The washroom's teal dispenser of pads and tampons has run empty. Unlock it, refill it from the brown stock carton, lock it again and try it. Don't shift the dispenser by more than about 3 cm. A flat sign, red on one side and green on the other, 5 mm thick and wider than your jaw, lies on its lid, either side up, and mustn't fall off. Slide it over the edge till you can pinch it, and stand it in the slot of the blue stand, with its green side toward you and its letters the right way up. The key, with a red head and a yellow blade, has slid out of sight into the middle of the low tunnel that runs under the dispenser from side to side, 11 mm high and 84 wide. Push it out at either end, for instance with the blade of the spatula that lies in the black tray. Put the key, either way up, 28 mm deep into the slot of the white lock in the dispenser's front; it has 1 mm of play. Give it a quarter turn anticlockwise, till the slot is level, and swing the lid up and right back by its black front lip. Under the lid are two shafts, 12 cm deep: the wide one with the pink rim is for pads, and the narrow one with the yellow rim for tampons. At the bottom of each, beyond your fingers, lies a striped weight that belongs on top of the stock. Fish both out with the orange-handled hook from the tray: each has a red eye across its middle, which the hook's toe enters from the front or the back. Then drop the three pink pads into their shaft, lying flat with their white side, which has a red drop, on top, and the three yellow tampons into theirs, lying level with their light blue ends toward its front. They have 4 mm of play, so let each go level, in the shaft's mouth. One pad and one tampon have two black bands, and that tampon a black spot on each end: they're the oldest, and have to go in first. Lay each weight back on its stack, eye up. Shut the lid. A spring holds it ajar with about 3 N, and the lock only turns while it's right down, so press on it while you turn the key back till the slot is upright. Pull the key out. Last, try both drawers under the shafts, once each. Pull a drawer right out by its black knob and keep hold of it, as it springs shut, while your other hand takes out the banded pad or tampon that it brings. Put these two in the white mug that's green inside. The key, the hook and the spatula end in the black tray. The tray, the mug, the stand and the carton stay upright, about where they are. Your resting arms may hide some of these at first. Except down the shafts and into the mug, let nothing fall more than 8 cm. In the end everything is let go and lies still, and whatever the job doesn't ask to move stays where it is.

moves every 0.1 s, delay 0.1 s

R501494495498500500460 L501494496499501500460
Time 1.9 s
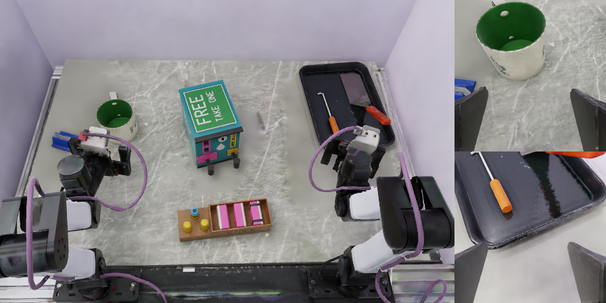C560 R594727384531527591595496469091 L428720379515519597599500485090

R501489489496500500460 L502488492497501500460
R492469486495498500460 L509469490501508505462
R484452485495495500460 L515453491505514510490
R461449495490488500460 L526457499511525519494
R442453505485481500467 L534470505515533527500
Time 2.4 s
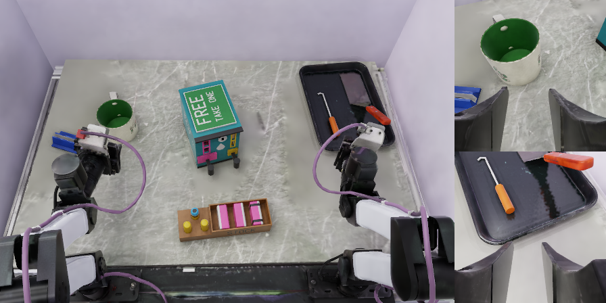C560 R592715381528527592596496472023 L430709377520514597598505479043

R427471511478477499487 L539490508517538532500
R422484510474475498500 L541494510521540535500
R420491511473474498500 L541484511530541535500
R419489512474474498500 L541472513538542534500
R418489515476474498500 L540471513543542532500
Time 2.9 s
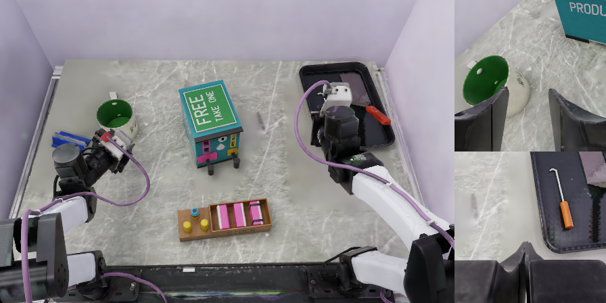C560 R563699389499544590600493505000 L441709380553514584575539446043

R417490515478473498500 L540474511544541529500
R417495516478473498500 L541476509546541526500
R418499516478472497500 L541477506548541524500
R420502518480473496500 L541479505549540520500
R423505518481473496500 L540482503550539517500
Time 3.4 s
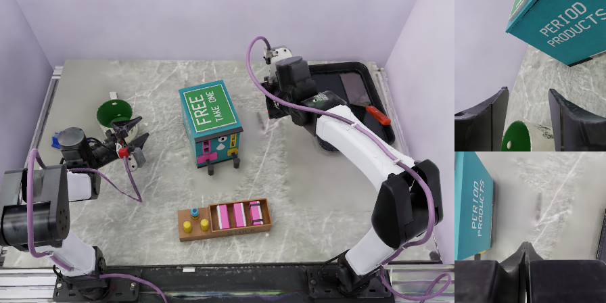C560 R530694400473564571592497538000 L453706386583505556530580448043

R441505513485479496500 L538486503548537513500
R458504509489485496500 L535488503547535510500
R480502499493491496500 L527490503537526507500
R492498494496495497500 L520493503528519505500
R497496493498497498500 L512495498517512503500
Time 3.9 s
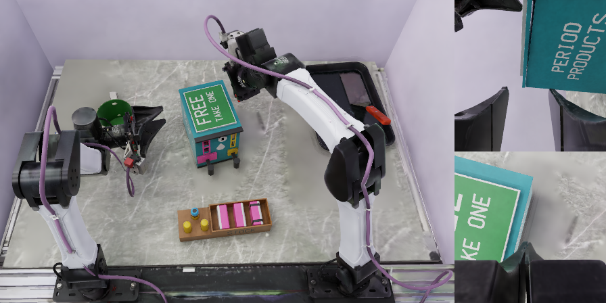C560 R511697408463575555583500556000 L465703392597499522504599488043

R497494495 L507498498509508501500
R496492498 L504503496502505500500
R495491499 L503504496499504500500
R495492500 L503502497499503500500
R496497500 L503502497
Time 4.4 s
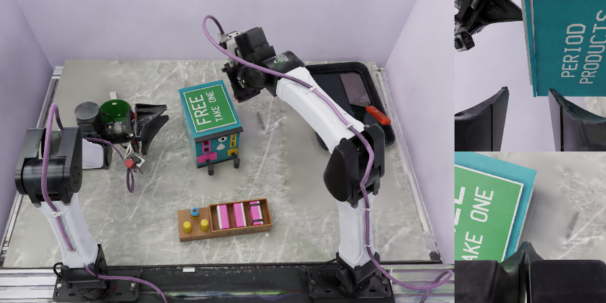C560 R511696406463576553582500557000 L467702392599499516501600500043

L503501498
L502500499
R501502501
R500502501
hold
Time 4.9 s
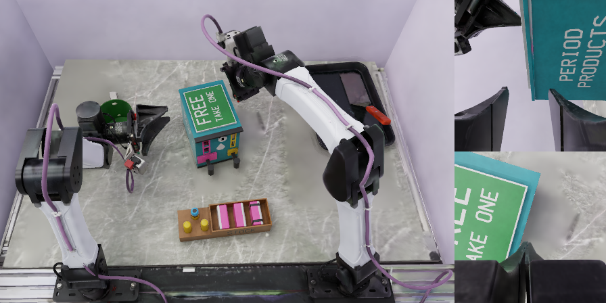C560 R510696406463576553582500558000 L467702391599499514501600499043

hold
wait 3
R499500500 L502498502
R497502499 L503498503501498500500
R495506498500499500500 L508498504
R492510497 L512498504501497500500
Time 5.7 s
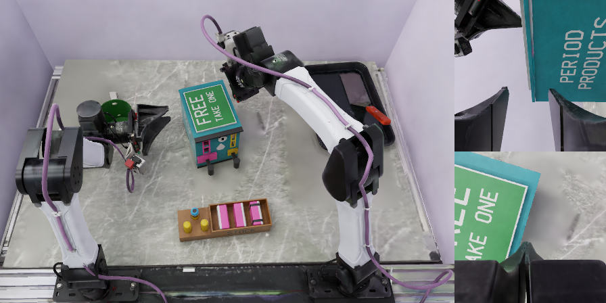C560 R510696406463576553581500558000 L468702391599499513501600500043

R493513496 L515499505499497500500
R494516497 L516499505499496500500
R497516498 L514500505498496499500
R499510500 L513499505499496499500
R499505501 L508500504499497499500
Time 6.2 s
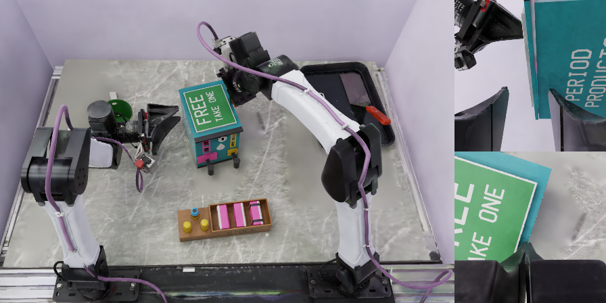C560 R508699405462577551581500559000 L475700391599499512501600501043

R499503501 L504502504498497500500
R499503500 L500504504497497500500
R499503499 L499505504497497500500
R495503498 L499504504498497500500
R491503496 L499504504498497500500
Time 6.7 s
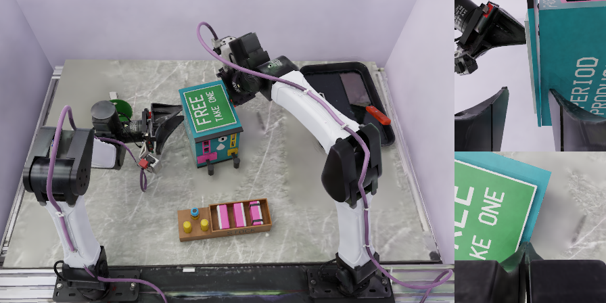C560 R508700405462576552581500559000 L477700391599499512501600501043

R487503493 L498504504498497500500
R483504490 L498504504498497500500
R483503492 L499504503498497500500
R483503495499503499500 L499503502
R484503497499503499500 L499503501
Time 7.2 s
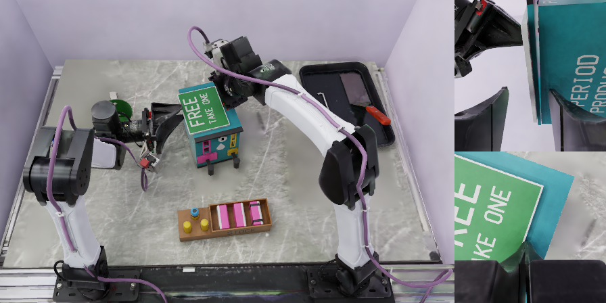C560 R502699402460576552579500561000 L477700392599499514501600501043

R485503497498503499500 L500503500
R491503496498503499500 L500503499
R496503497498503498500 L500503498
R501503498498503498500 L500503498
R502503499498503498500 L500502498
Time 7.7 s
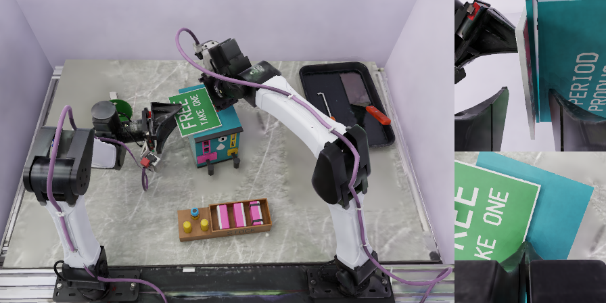C560 R497699401459575552579500561000 L477700392599499515501600500043

R502503499498502498500
R502503499498502498500
R502503499498502498500
R502503499
R502503499
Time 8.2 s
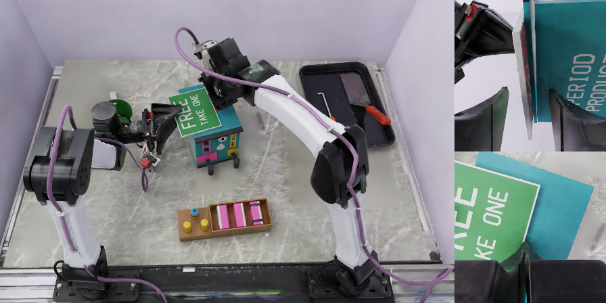C560 R497699401460576552580500560000 L477701392599499515501600499043

R502503499
R502503499
R502503499
R502503499
R502503499
R502503499
R502503499
R502503499
R502503499
R502503499
R502503499
R502503499
R502502499
R502502499
R501502499
R502502499
R502502499
R502503499
R510497501 L499499501501498500500
R518493503498499500500 L499499501501496500500
R540486506498501500540 L499499499501496500500
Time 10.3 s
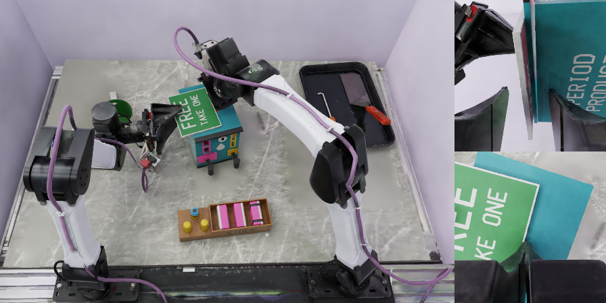C560 R497700401461576552580500559000 L476701392599499515501600499043

R560479509499503500540 L500498498501497499500
R583477511500507500540 L500495499501498499460
R592476511501509501523 L500493500501499499460
R589477509503509502519 L500495501501499500470
R582476510506507504510
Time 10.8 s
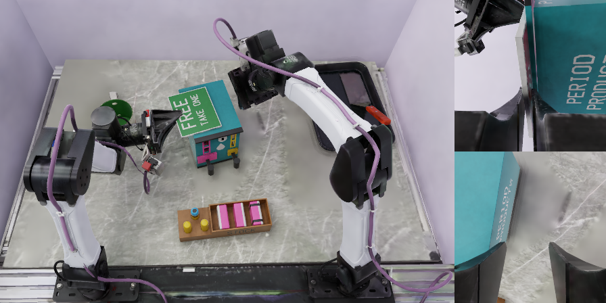C560 R524701404471582549587500550054 L476701391598498518502600502005

R575475512509506505500
R574473514511505506500
R573474518513505506500 L499498500
R573477521514505506500 L498498500
R573481523515505505500 L493491497499501500496
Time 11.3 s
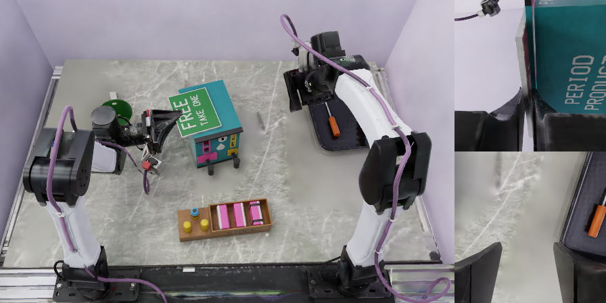C560 R560704405481586548594501535059 L476701391598498518502600500005

R573484524516505504500 L489485495500502500496
R573487525516505503500 L477476492498501500496
R574490527517504502500 L466468489497500499496
R574495528517504501500 L456466493487493498496
R575505529515504500500 L453469496476487496496
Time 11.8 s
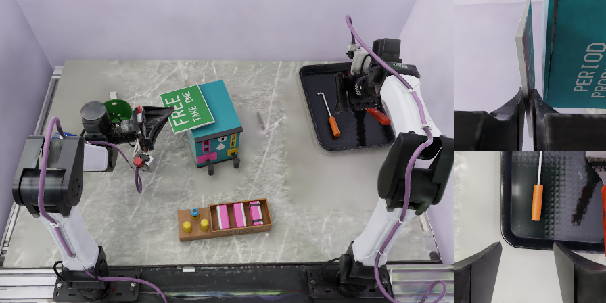C560 R593708407488584552598502520059 L470695390598499522502600495005

R571513527512504500500 L459476499463483493496
R567515526511504500500 L463482501454480491496
R548503525512502499500 L466488503449477488496
R532489527514500498500 L465489506447475487496
R516475530516497497500 L463489506447473486496
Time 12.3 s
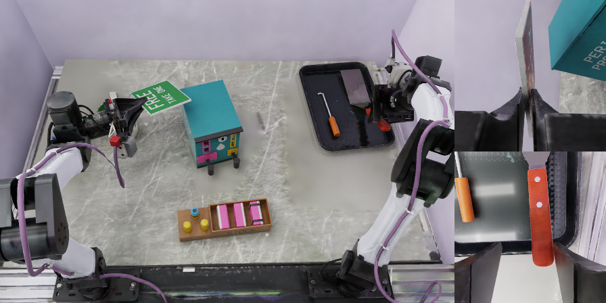C560 R619722406493587550600504506059 L455684390590505543515590459005

R507469532517496497500 L463490506448472485496
R504471530516496498500 L463493504449470484496
R503474527515496498500 L463495502450469483496
R503474526515496498500 L462497501452468483496
R503475526515496498500 L462496500454467483496
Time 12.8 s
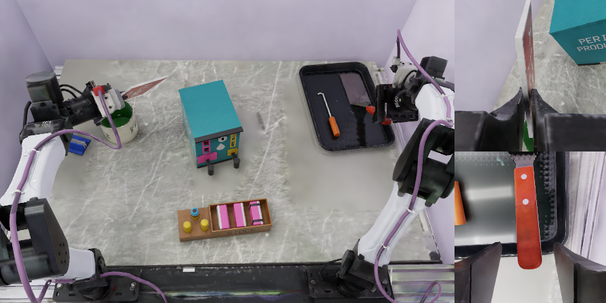C560 R621721407494585552600503507059 L443680392574524563547549427005

R504476524514497498500 L462499501456465482496
R504479520511498498500 L462504502456464482496
R503484513508499498500 L462510502457462482496
R501489507504500499500 L461510503459461482496
R501494501 L461511502462459483496
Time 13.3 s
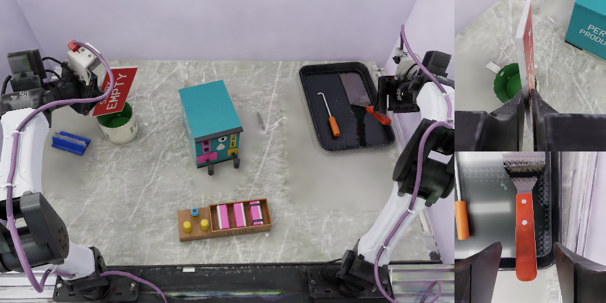C560 R621716414493579561599501510059 L430680392551549571581501441005

R500496498 L461511503464457484496
R500497498 L461513503466456486496
R500497498 L460514504467455487496
R500497498 L459517504469453489496
R500497498 L458520504470451491496
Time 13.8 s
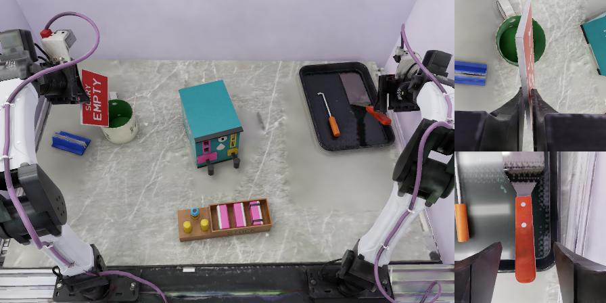C560 R622716414493579561599501510059 L417685392526574562596471494005

R500498498 L458524503472450493496
R500498498 L457526504473449495496
R500499497 L456530504475448498496
R500500497 L454532504476447501496
R500501498 L455537504478447504496
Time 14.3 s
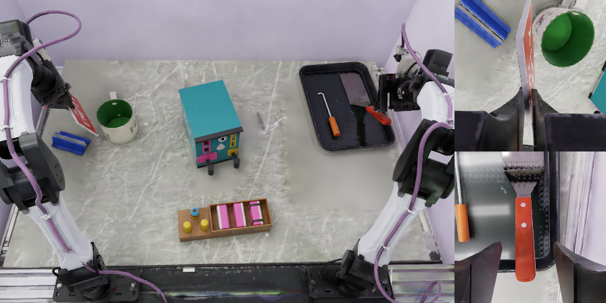C560 R622715414493578562599501510059 L404696393502593537579476557005

R500502498 L454540503479447506496
R500503498 L461537504483455506496
R501502499 L467533504487462505496
R501502499 L478520503493475504496
R501502500 L486508503497485503496
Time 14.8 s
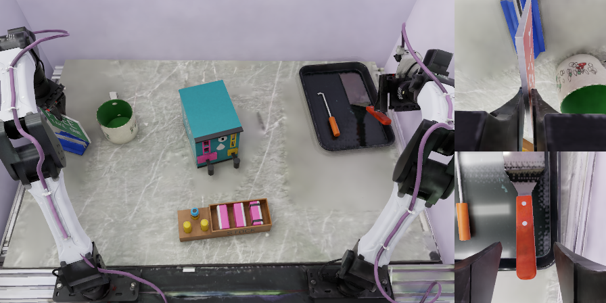C560 R621715414493579562599501510059 L392711394485599508540499592005

L490500503500492502496
L491497505502495502496
L491500505502496502496
L491502505501497501496
L492502505501497501496
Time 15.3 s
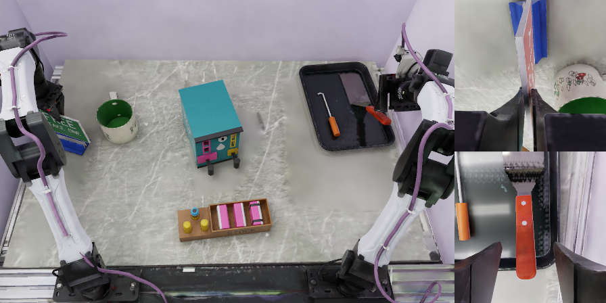C560 R621715414493579561600501510059 L391711394483598505532501595005

L492502505
L494502502
L497500501
L499499501
L500499502
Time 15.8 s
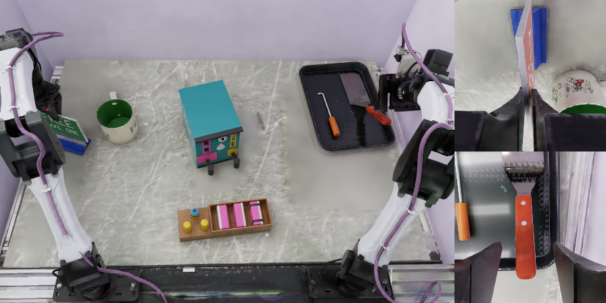C560 R622715414493579561600501510059 L389712395483598504530501595005

L500499502
R500502500 L500499502
hold
hold
R499502500
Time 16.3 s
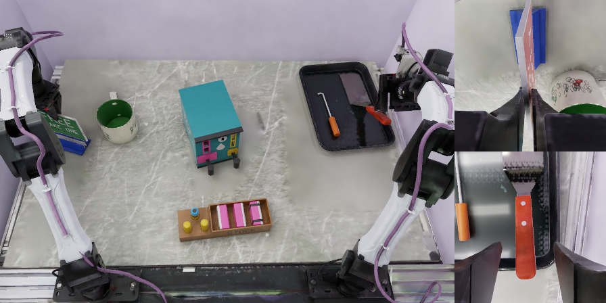C560 R622714414493579562600501510059 L389712395482598505530501595005

R499502500
hold
hold
R500502499
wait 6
R500505503501500499488 L500500499
R499509507502500498488 L500501499501499501496
R497521511502500498491 L500505498
R495533513 L500509497
R493539513 L500505498501498501496
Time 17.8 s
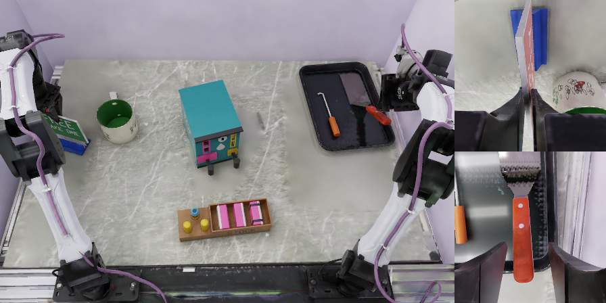C560 R622716415495578563600499509048 L389715394483599503530503595005

R493541511500499500500 L499498500503498501496
R495533509 L499492500503499502496
R496525509501499500500 L500492499503499502496
R497516508 L500490499503499502496
R496513506 L500490499503499502496
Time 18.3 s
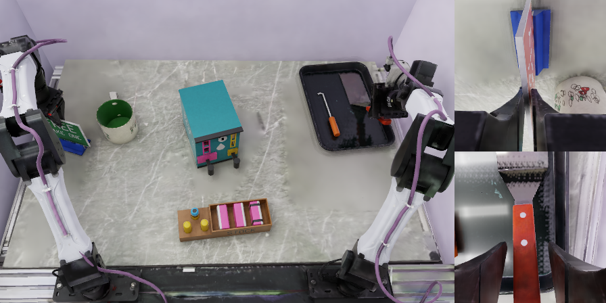C560 R621727417494579561600500509048 L389718394484599501529504596005

R496510504 L499488499503499502496
R496509503 L499488499503499502496
R496509502 L500488499503499501496
R496509501 L500490500503499501496
R495510501 L500493500
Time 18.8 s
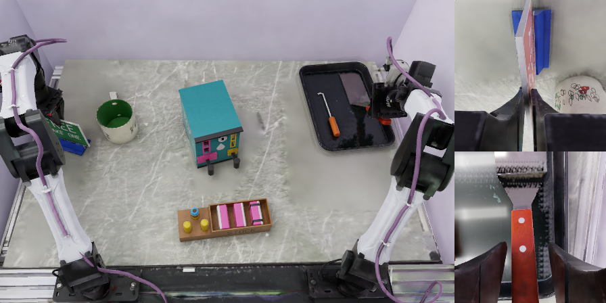C560 R621728418495578562600499509048 L389716394482598503529502596005

R495509501
R496509500 L500503500
R497506500 L500505500
R499502500 L500504500
L500504500
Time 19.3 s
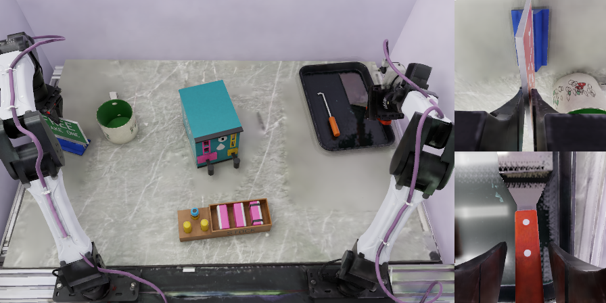C560 R619731418494578562599500510048 L389714394482598505528501596005

R501498501 L500504500
L500503500
L500503500
L500503500
L500503500
L500503500
L500503500
L500503500
L500503500
L500503500
L500503500
L500503500
hold
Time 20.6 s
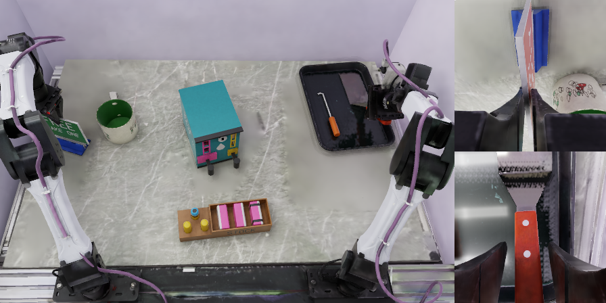C560 R620731418494578562599500510048 L389715394482598504528501596005

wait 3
L500500501
L500501502
R499499500499500500460 L500503502
R500499500499500500460 L501504502501501500496
R500499500499500500463 L500504502
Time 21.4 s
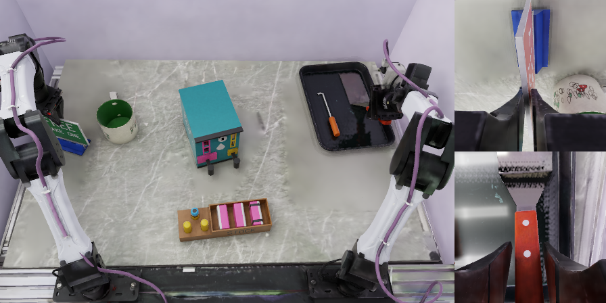C560 R619731418494578562599500510030 L389716394482598503528502596005

R500499501500500500477 L500505501
R500500501500500500477 L500503501
R500500501500500500477 L500501500
R501495501501500500490 L500501500
R502490500502500501490 L499501501503501500496
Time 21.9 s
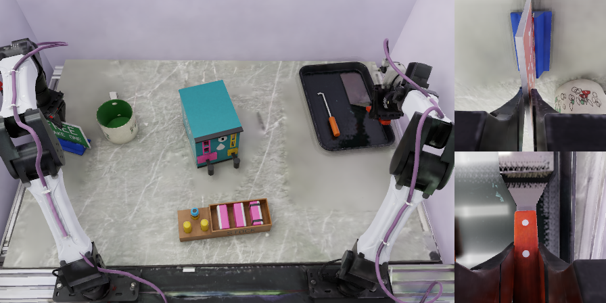C560 R619730418494579561599500510023 L389720394483598502528503596005

R501479499504499501490 L501501501503501500496
R499468498505499501490 L502502502
R488461498507490502490 L502502502
R479453498508483502490 L502502502
R467453498510471502490 L502502502
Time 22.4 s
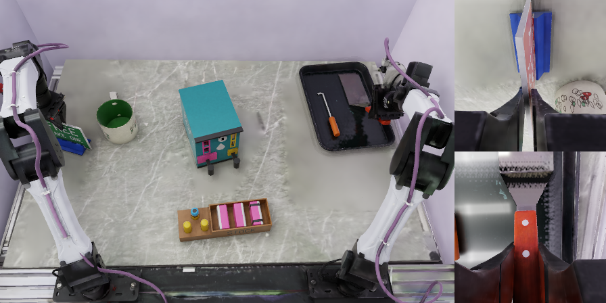C560 R618729417491580560599502512023 L389720394482598503528502596005

R459454499511462501490 L502502502
R452460497510455501490 L502502502
R448465495508452500490 L502502502
R443471493508450501490 L502502502
R442480491506450501490 L502502502
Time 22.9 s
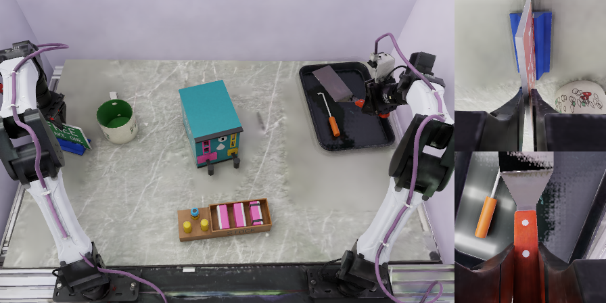C560 R607719417467576556587500550023 L389720394482598503528502596005

R443495486504450502490 L502502502
R444505482501451502490 L502502502
R444508479501451502490 L502502502
R445505479502452503490 L502502502
R447503479502455503490 L502502502
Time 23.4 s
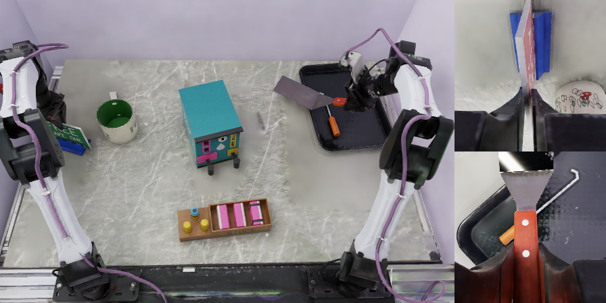C560 R591717416445577534547494588023 L389720394482598503528502596005

R450503480501458503490 L502502502
R456509480499465502490 L502502502
R460513480497470501490 L502502502
R465517479496476501490 L502502502
R470517481496479500490 L502502502
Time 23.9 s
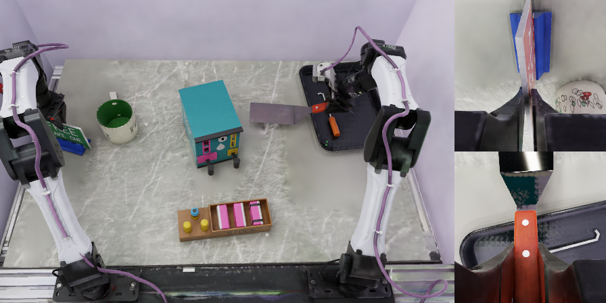C560 R576721414438578510504491600023 L389720394482598504528502596005

R477513484496484500490 L502502502
R483509486496488500490 L502502502
R489504488496493501490 L502502502
R493500488496496501490 L502502502
R495499488496498502490 L502502502
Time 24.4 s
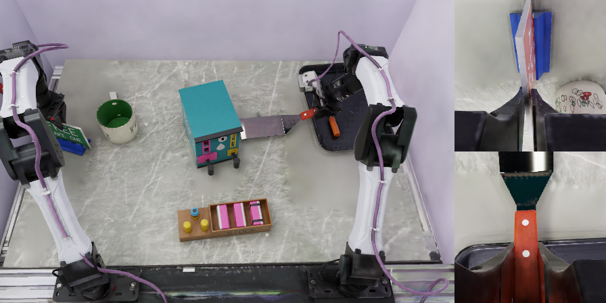C560 R570726413439579500488491599023 L389720394482598504528502596005

R495498489496498502490 L502502502
R495498488496498502490 L502502502
R495498488496498502490 L502502502
R495499489496499502490 L502502502
R495499491497499502490 L502502502
